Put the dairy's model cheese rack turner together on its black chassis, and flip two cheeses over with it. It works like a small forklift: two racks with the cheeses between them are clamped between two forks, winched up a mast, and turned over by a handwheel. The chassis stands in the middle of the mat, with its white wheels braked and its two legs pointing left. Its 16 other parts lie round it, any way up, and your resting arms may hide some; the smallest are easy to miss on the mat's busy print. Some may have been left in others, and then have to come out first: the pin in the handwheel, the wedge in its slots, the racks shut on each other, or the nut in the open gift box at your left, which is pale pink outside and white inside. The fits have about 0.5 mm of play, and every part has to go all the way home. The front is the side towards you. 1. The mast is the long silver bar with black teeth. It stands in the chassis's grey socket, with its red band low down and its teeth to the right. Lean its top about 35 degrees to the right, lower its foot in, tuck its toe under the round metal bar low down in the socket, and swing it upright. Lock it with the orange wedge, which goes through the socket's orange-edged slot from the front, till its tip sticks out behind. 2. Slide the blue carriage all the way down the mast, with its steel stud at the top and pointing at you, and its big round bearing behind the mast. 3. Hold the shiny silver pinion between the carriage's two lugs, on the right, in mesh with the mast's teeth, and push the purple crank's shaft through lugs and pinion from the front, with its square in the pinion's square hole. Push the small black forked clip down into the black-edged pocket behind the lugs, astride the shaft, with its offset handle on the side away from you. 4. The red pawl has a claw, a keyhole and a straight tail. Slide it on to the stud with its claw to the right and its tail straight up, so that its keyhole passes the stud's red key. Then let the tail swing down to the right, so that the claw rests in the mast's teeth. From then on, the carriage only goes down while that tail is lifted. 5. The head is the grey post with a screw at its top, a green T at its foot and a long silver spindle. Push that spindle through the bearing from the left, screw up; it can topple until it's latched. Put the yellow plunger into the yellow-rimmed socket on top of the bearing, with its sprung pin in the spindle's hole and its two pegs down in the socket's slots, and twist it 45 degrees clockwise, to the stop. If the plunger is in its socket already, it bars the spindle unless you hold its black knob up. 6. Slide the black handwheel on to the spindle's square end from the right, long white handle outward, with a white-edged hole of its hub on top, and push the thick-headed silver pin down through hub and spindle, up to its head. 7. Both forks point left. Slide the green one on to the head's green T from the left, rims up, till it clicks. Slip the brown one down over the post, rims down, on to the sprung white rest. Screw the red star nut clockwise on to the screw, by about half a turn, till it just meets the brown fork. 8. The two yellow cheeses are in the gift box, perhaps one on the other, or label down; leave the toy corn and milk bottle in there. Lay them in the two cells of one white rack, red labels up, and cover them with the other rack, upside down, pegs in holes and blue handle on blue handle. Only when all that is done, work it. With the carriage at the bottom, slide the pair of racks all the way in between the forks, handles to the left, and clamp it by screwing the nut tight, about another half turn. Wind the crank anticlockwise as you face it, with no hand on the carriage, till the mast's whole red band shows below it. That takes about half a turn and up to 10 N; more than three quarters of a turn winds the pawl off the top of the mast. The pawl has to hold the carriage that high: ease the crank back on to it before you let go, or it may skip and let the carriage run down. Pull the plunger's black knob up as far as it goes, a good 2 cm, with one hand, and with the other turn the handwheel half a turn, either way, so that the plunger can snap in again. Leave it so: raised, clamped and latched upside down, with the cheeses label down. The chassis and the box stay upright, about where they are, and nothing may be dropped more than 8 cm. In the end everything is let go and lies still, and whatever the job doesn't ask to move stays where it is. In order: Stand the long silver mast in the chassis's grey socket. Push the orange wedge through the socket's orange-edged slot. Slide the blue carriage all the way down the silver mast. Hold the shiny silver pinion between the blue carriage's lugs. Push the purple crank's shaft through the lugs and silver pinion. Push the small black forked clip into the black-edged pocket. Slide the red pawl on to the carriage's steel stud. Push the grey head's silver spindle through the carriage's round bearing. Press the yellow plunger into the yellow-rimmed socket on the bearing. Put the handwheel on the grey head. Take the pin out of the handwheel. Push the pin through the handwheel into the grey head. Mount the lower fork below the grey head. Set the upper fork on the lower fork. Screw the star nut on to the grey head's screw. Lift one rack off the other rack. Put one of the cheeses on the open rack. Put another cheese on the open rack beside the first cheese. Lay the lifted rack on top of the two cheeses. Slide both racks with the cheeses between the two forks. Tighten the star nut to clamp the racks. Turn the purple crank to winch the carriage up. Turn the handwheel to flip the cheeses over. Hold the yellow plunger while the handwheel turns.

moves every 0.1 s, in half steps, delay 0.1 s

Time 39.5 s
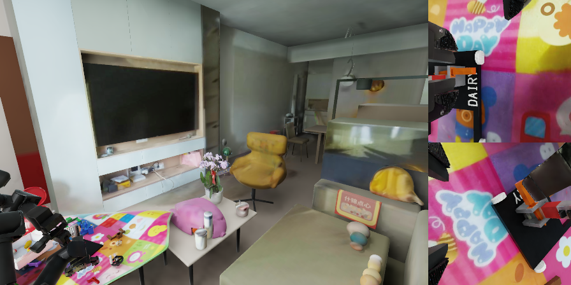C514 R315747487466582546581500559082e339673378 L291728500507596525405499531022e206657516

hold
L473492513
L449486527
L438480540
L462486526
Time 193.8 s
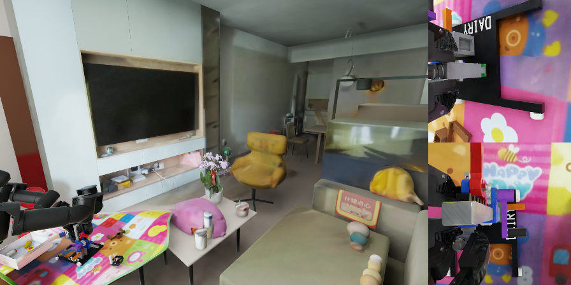C514 R298719525499600495406501533014e348635466 L288732528547587488528498596022e183645521

hold
hold
hold
R497500499501500502514 L500500500499500498514
R497500499501500502512 L500500500499500498513
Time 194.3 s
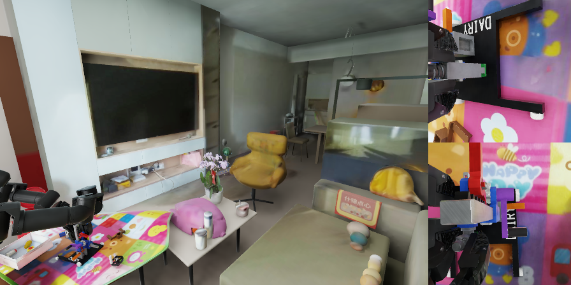C514 R298720525499600495406500533015e348636465 L288732527548587488528498596022e183645521

R498500501500500500510 L498500501500500500511
L493506504501498502505
L495504503
L495502503
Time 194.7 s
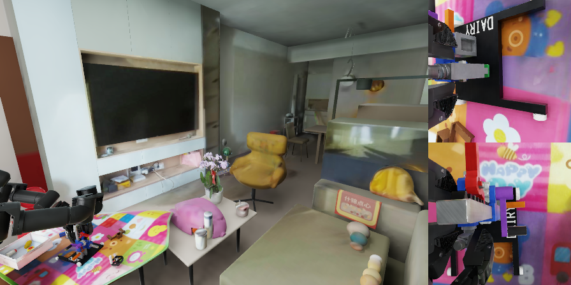C514 R298719525498600495406500533025e348636465 L289732527548587488528498596033e183645521

L498502504
hold
R500478500 L489482504
R501456502 L478462506
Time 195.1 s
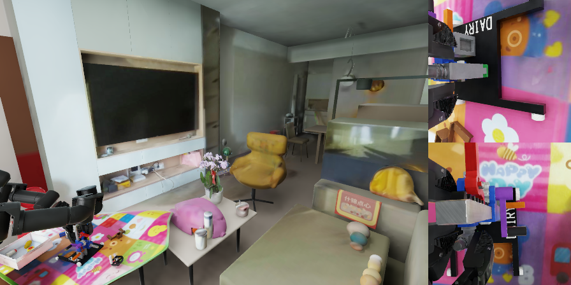C514 R298719525499600494406501533025e348635465 L287731527548587487528499596033e182644521

R502440508 L475448512
R504440507 L476448511
R503464505 L486468508
R500488504 L496488505
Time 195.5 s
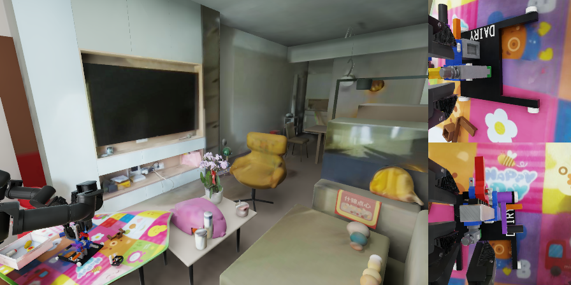C514 R298708526499600495406500533025e350632465 L283723529548587488527498596033e178641521

hold
hold
R525484491
R550470479
R563462478
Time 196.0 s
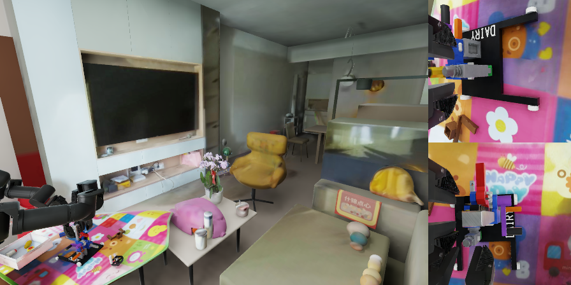C514 R303706523499600495406501534025e353630463 L283722529548587488527498596033e177640521

R534476487
R538486485507494501500
R553490477513490499500
R554492478511492499500
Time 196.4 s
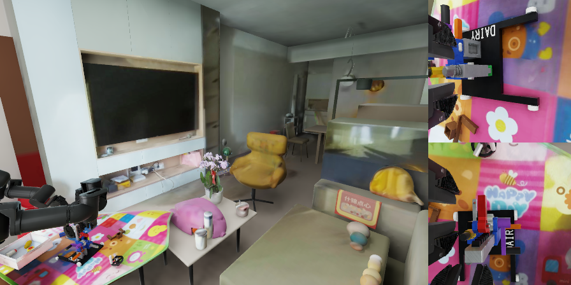C514 R314703520500600499405500531025e360628455 L283722529548587488527498596033e177640521

R543506478514486501500
R552520478523482501500
R546520476516486500500
R535524476516484500540
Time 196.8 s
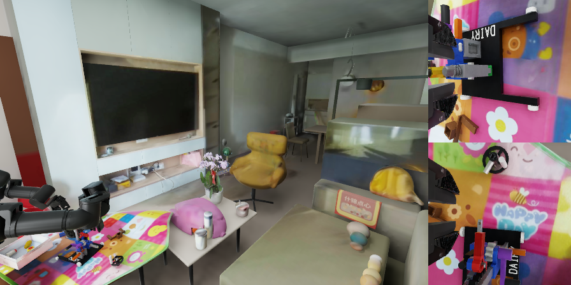C514 R324706515500599511402497521025e369628443 L283722529548587488527498596033e177640521

R541532479523480501540
R538530474516486500540
R531532478516484500530
R536540482523480501519
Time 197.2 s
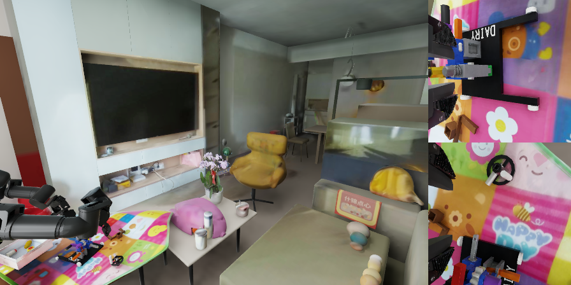C514 R332712513498596527400496507072e373629430 L283722529548587488527498596033e177640521

R535538476516486500510
R526540476516484500500
R531546482522480499500
R527542475516486500500
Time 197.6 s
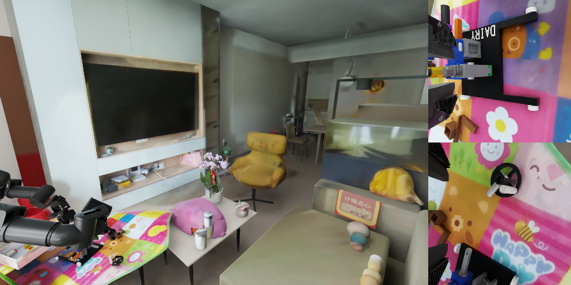C514 R341721510495591541400498493083e376631417 L283722529548587488527498596033e177640521

R521544477515486503500
R529552481521482500500
R528550473513486499500
R520550475514484501500
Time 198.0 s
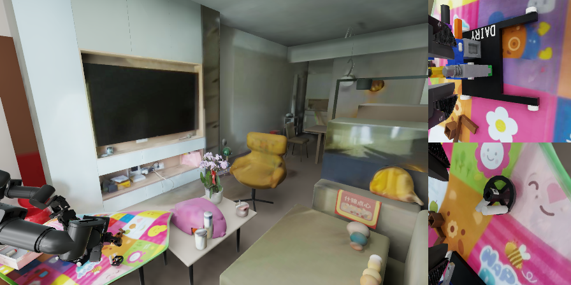C514 R346730506490585552402499482083e376631406 L283722529548587488527498596033e177640521

R528548484521484500500
R528554473513488499500
R515534482504494500500
R515524489506496499500
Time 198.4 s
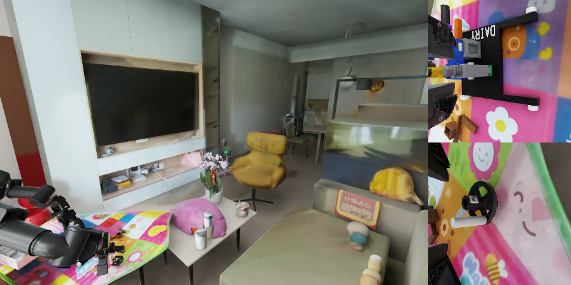C514 R351738503485579560404502473083e376633401 L283722529548587488527498596033e177640521

R515522494512492500500
R514530485507492501500
R515524487504496500500
R509518492504496500500
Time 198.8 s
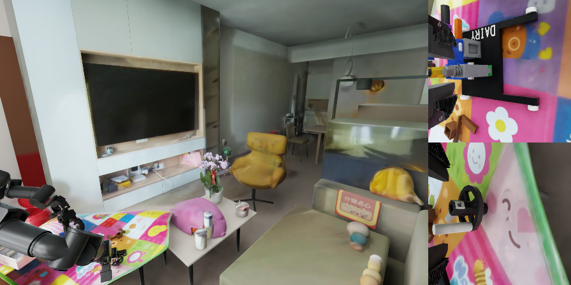C514 R353741503482574565405505468083e375634400 L283722529548587488527498596033e177640521

R506516494
R506514494503496501500
R503510498
R506514494502498499500
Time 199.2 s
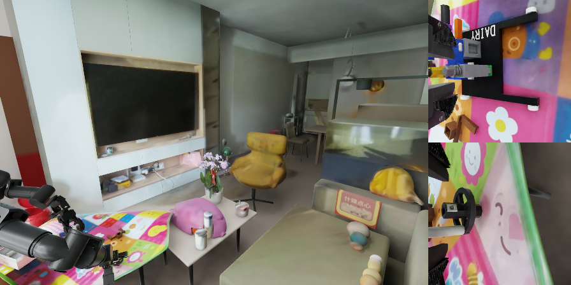C514 R355744502480573566406506466083e375636400 L283722529548587488527498596033e177640521

R505512497504496500500e494514494
R502508496e496512493
R503504498
hold
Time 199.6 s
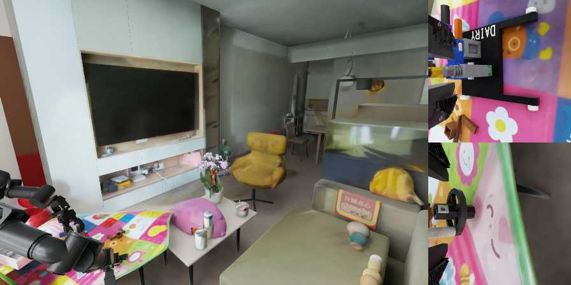C514 R355745502479572567407506464083e374637399 L283722529548587488527498596033e177640521

hold
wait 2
R497510511
R496520521
R494522522
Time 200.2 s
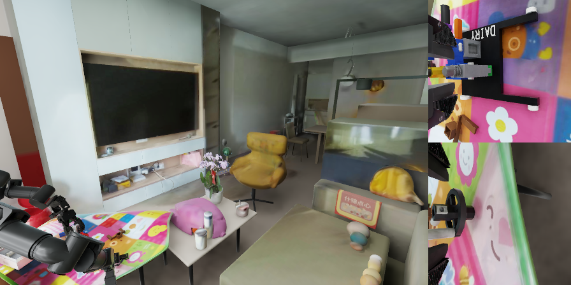C514 R354747504479571567407506464083e374639401 L283722529548587488527498596033e177640521

R498520517
R498520517
R496520518
R499512510500500500460
